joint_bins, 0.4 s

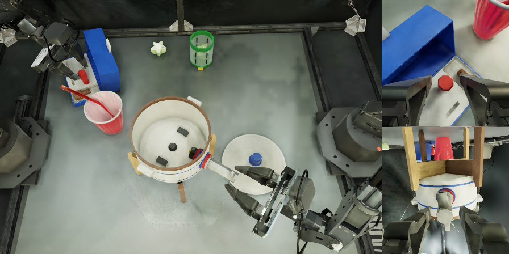R joints 55 19 39 -91 91 153, -134 -110 156, 56 83 1, -83 56 5, 40. L joints 77 -1 42 -43 66 128, 223 289 73, -25 -59 -77, -92 39 0, 39. Camera -317 -14 778, 44 -1 -90, -3 -100 0

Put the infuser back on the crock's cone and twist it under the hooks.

140 129 127 139 134 128 189 128 134 130 125 123 134 186
